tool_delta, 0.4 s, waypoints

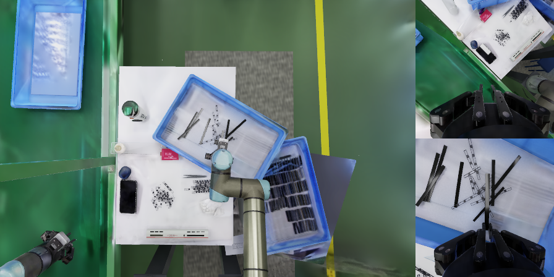R 53 1249 -44, 0 100 -1, 98 0 -18, 10. L -514 974 -336, -1 100 0, 69 0 -72, 23. Camera 1323, 0 100 4, 100 0 0

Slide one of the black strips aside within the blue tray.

R497519466500500500490 L499500500500500500499
